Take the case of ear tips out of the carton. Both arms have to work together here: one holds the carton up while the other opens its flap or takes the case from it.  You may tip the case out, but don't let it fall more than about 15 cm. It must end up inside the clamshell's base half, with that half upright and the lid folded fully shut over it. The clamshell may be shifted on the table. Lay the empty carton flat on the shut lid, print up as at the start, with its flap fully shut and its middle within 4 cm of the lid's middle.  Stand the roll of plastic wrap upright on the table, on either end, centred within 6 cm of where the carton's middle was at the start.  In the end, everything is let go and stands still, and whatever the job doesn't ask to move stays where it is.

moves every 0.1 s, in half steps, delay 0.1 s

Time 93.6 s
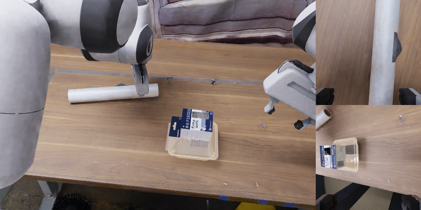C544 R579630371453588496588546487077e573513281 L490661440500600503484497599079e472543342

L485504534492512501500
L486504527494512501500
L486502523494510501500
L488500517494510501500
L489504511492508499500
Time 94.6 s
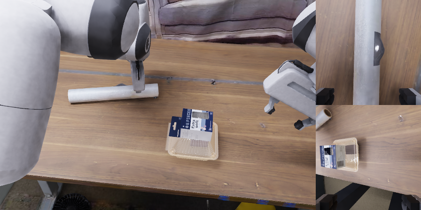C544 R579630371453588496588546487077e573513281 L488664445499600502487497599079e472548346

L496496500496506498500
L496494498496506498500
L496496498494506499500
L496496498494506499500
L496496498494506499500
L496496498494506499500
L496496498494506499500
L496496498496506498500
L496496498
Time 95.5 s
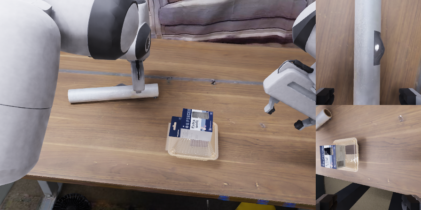C544 R579630371453588496588546487077e573513281 L488664445500600501488499599079e471549346

L496498498
hold
hold
hold
hold
hold
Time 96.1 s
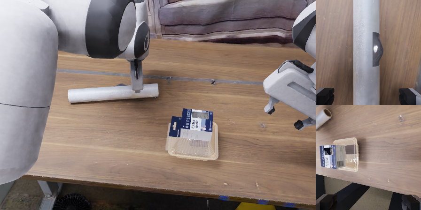C544 R579630371453588496588546487077e573513281 L488664445500600501490499599079e470549347

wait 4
L500508500
L500522500500498500500
L500538502
L500550502
L503550506
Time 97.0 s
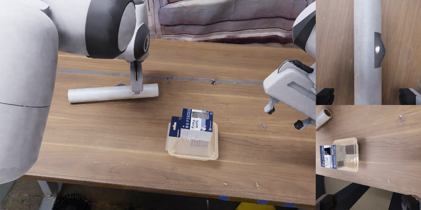C544 R579630371453588496588546487077e573513281 L487668444499600498490501599079e470550348

L503546510
L503540514
L503534514506498497500
L503532514506498497500
L503530514508498497500
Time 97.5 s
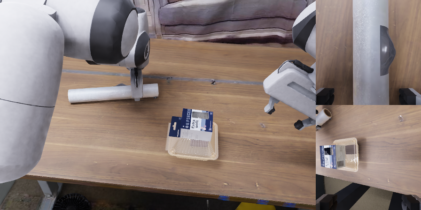C544 R579630371453588496588546487077e573513281 L487673443499600497490503599079e471553350

L503530514508498497500
L503530514508498497500
L505524512506498497500
L505518512506498497500
L505514512506498497500
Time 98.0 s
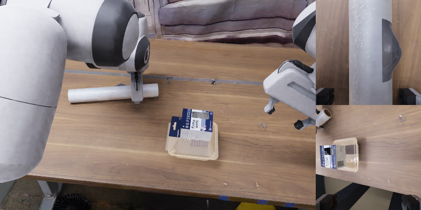C544 R579630371453588496588546487077e573513281 L487676444499600497490503599079e471555351

L503510512508498497494
L503510512508496497494
L503510512506496497487
L503510510506496497487
L503510510506496497487
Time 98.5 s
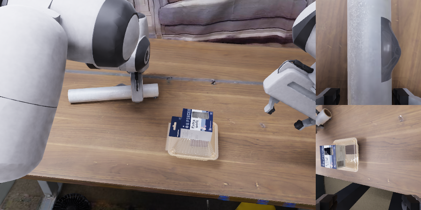C544 R579630371453588496588546487077e573513281 L487676444499600498490502599049e471555351

L503510510506498497487
L503512510506498497487
L503510510506498497487
L503510510506498497494
L503510510506498497494
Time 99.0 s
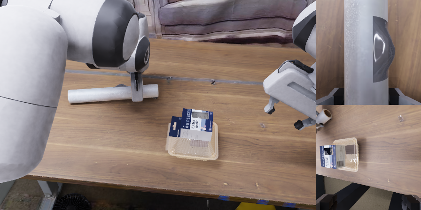C544 R579630371453588496588546487077e573513281 L487676444499600498490502599046e471555351

L503510510506498497494
L503510510506498497504
L503510510506498497500
L503510506
L502510504
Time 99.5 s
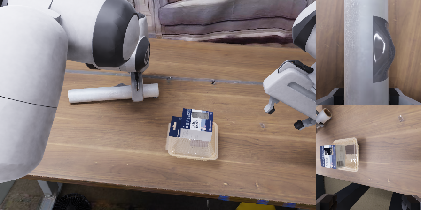C544 R579630371453588496588546487077e573513281 L488676445500600500489500599046e471555351

L502510500
L502510500
L502510500
L502510500
L502510500
L502510500
L502510498
L500510498
L500494498
L500476498
L506436497500500498500
L510394495502500496500
L527368487502500482500
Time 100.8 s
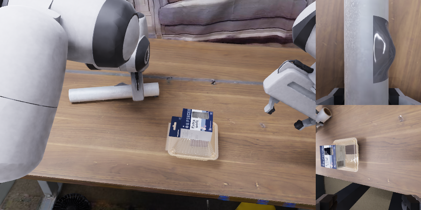C544 R579630371453588496588546487077e573513281 L488674446501600502489499599046e470554350

L544352474501500472500
L556356455500500460500
L559366442498500454500
L560374436500502452500
L560378434501502452500
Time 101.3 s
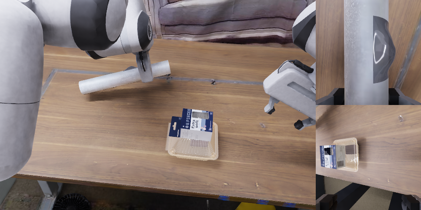C544 R579630371453588496588546487077e573513281 L502651446529595507486497599046e465543344

L560380436503502451500
L562382438503502451500
L563386440505502451500
L563392440508504453500
L563398440508504453500
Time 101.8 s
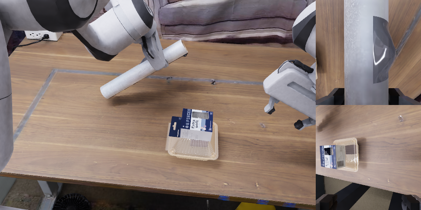C544 R579630371453588496588546487077e573513281 L515634441559580511484498599046e459535338

L563404440508504453500
L565412440508504453500
L565418440507506451500
L565424440507508451500
L565430442509508451500
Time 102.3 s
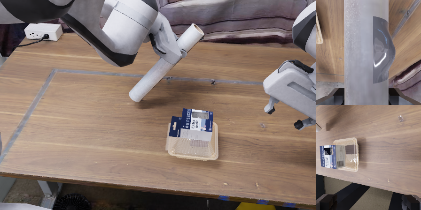C544 R579630371453588496588546487077e573513281 L528622437581556517481498598046e456532335

L565434444509508451500
L565436444511508449500
L567436445511510449500
L567438447511510449500
L568442451513508447500
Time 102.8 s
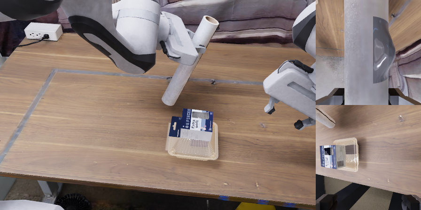C544 R579630371453588496588546487077e573513281 L541614431594527519481497598046e454532335

L568444453513508447500
L564450456513508449500
L562452456511508451500
L543476464509508465500
L525496472508506477500
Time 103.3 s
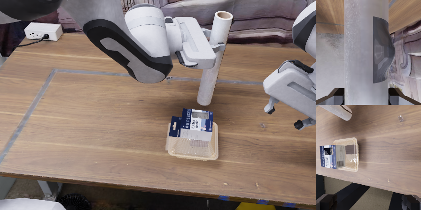C544 R579630371453588496588546487077e573513281 L551611427598501520480497598046e453535339

L512512477507506487500
L506518481505506491500
L506516481503508494500
L506512483503508494500
L509498485503508494500
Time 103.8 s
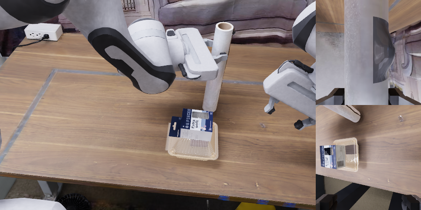C544 R579630371453588496588546487077e573513281 L551618426598500520480497598046e453538342

L509494487503508494500
L509492489503508494500
L507488489504508496500
L507490489504508496500
L507496487502508496500
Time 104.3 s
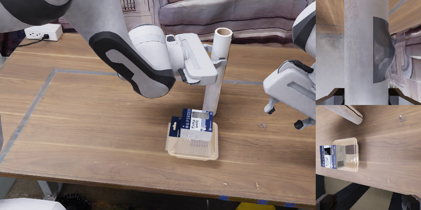C544 R579630371453588496588546487077e573513281 L551621426598500521479499598046e453540344

L507502487502508496500
L507504487500508496500
L507508487500508498500
L507508487500508498500
L507508485500508498500
L507508485500508498500
L507508485500508498500
L507508485500508498500
L509508485500508498500
L507508485500508498500
L509508485500508498500
L509508485500508498500
L509508485502508498500
L507508485502508498500
L509508485502508498500
L509508485502508498500
L505508489502508498500
L503508494502508498500
L503508494502508498534
L503508492502508498534
L505506489502510498524
L509496487502510498500
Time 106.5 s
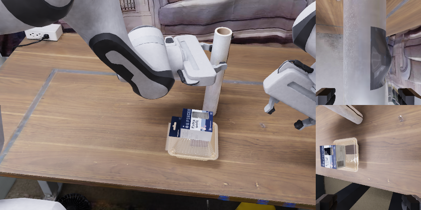C544 R579630371453588496588546487077e573513281 L550624427598500522478500598080e453542345

L511486485504510498500
L511482485504510498500
L511482485504512498500
L510482483504512498500
L510482483504512498500
L502484482504512498500
L494484480504512498500
L472484477504512498500
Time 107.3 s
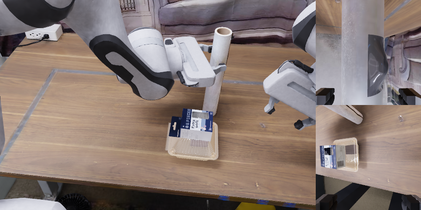C544 R579630371453588496588546487077e573513281 L549625427598500522478500598078e451542346

L451482470504512498500
L428478465504512498500
L415474456502512498500
L431470454502512498500
L439464449502512500500
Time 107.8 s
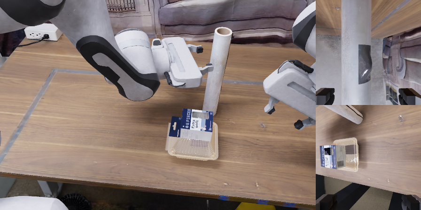C544 R579630371453588496588546487077e573513281 L538625428598499522478499598078e448541345

L451462448502512500500
L455462448502512500500
L459462450500512500500
L463464451500512500500
L469468453500512500500
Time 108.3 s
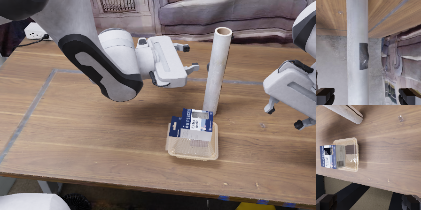C544 R579630371453588496588546487077e573513281 L529623426597499523477498597078e445537341

L476468454498514500500
L480470456498514500500
L480470458498514498500
L480470458498512498500
L482470457498512498500
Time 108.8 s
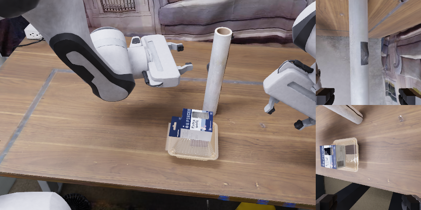C544 R579630371453588496588546487077e573513281 L526622426597499522478497597078e444536340

L486472459496512498500
L492474461498512498500
L496474460498512498500
L498474462498514498500
L498474462498512498500
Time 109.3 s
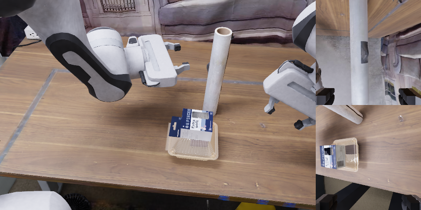C544 R579630371453588496588546487077e573513281 L525622425597499522478497597078e444535338

L498476462498512500500
L498476462496512500500
L498476462496512500500
L499476464498512500500
L499476464498512500500
L499476464498512500500
L499476464498512500500
L499476464498512500500
L497478468498510500500
L498484478498506500500
L499490488
L501496494
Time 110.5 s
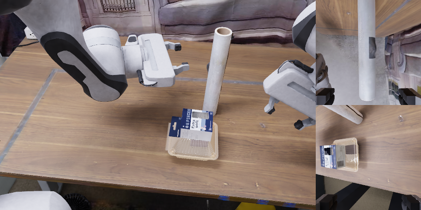C544 R579630371453588496588546487077e573513281 L524619421598499518482498598078e444532336

L502498496
L504500498
L504500498
hold
hold
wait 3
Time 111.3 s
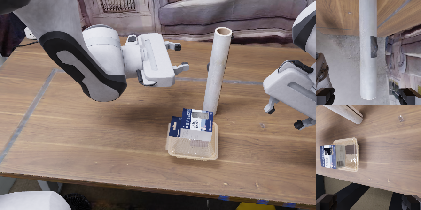C544 R579630371453588496588546487077e573513281 L524619420598499518482498598078e444532336

hold
hold
hold
hold
hold
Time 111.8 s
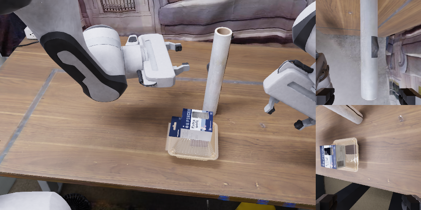C544 R579630371453588496588546487077e573513281 L525619420598499517483498598078e444532336

hold
hold
hold
hold
hold
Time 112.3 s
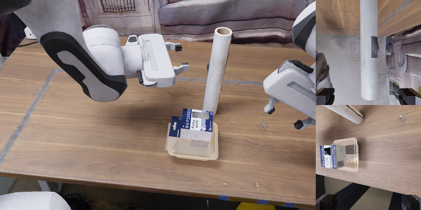C544 R579630371453588496588546487077e573513281 L524619420598499517483498598078e444532336

hold
hold
hold
hold
hold
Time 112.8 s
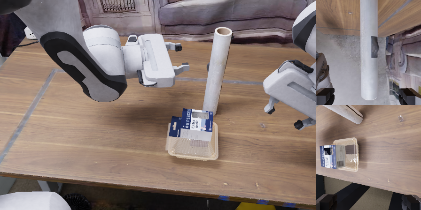C544 R579630371453588496588546487077e573513281 L524619420598499517483498598078e444532336

done
